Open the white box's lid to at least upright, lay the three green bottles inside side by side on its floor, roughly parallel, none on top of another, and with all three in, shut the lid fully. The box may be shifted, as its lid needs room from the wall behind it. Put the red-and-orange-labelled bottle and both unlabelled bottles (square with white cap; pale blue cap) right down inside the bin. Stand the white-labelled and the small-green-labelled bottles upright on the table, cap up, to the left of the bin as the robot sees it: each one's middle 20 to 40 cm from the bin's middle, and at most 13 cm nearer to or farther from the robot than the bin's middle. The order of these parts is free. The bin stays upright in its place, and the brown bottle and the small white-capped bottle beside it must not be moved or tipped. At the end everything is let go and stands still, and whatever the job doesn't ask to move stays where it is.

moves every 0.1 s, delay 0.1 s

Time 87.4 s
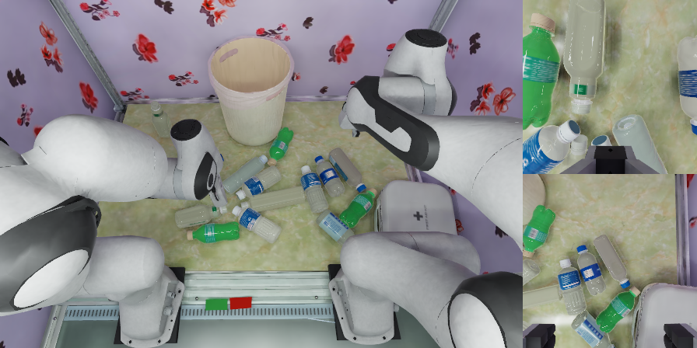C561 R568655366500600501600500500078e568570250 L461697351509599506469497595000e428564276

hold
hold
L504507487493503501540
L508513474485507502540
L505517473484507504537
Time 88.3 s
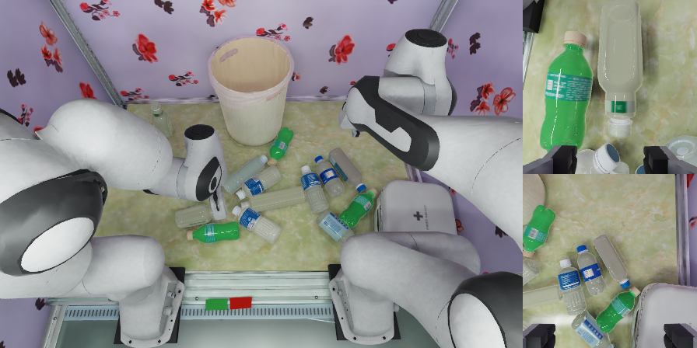C561 R568655366500600501600500500078e568570250 L462705341503599485478516596047e428564284

hold
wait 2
L500514499
L501529498
L502542497
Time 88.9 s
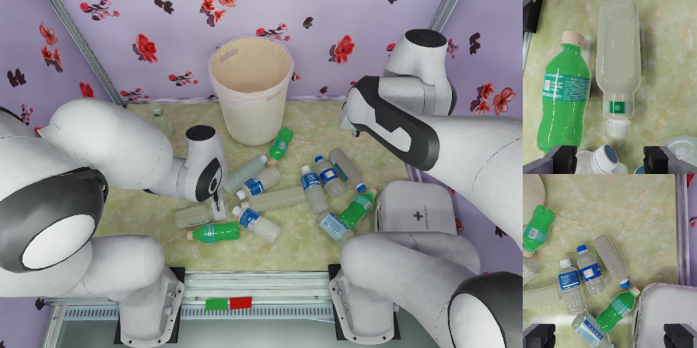C561 R568655366500600501600500500078e568570250 L462709340502599485478515596047e427566292

L501543499
L500533499
L501524499
L502510500500500501495
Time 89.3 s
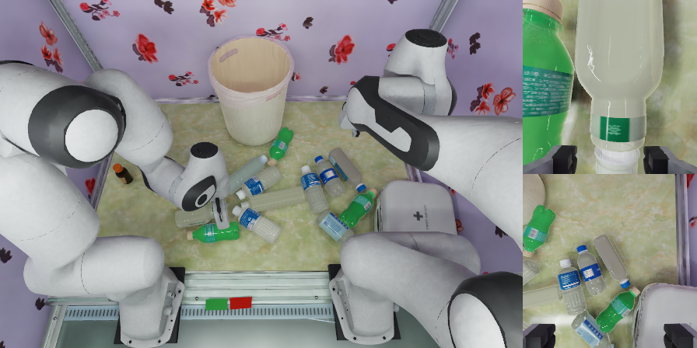C561 R568655366500600501600500500078e568570250 L462724339503599484478516596047e424572315

L501503500500500500495
L500500501500500500495
L500500500500500500495
L500500499500500500495
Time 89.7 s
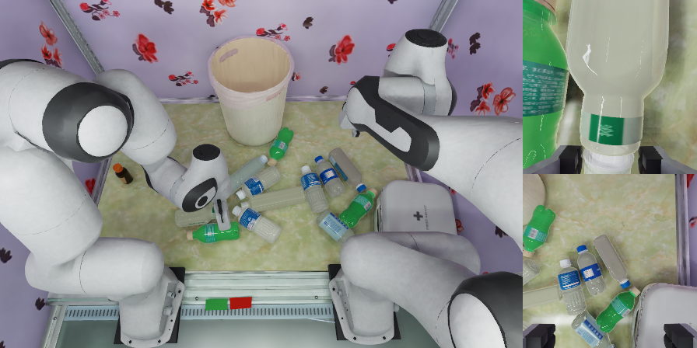C561 R568655366500600501600500500078e568570250 L462724339503599484478516596037e425573317

L500500500500500500495
L500500500500500500495
L500500500500500500495
L500500500500500500495
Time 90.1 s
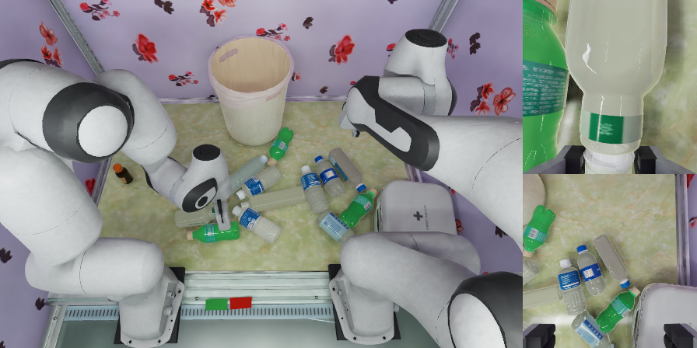C561 R568655366500600501600500500078e568570250 L462724339502599484478516596032e424572315

L500486501500500500495
L500471501500500500495
L497465501500501501495
L498471499500501501507
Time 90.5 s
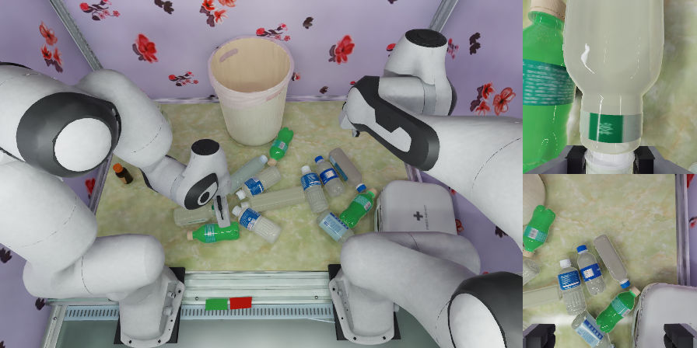C561 R568655366500600501600500500078e568570250 L461715340502599485478515596031e424569306

L502486498
L501495499
hold
hold
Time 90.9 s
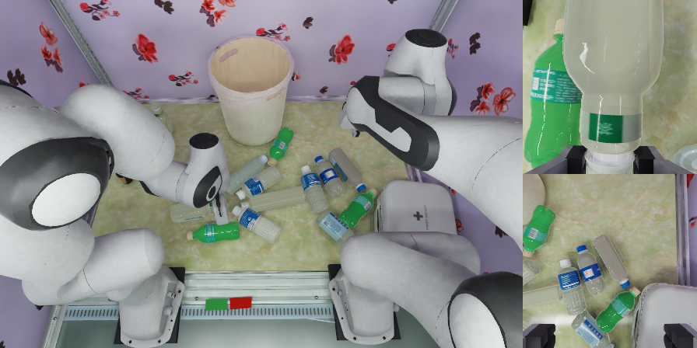C561 R568655366500600501600500500078e568570250 L462712339502599484478516596031e427566294

hold
hold
L500487501
L500474502500499499500
L494465515504495494500
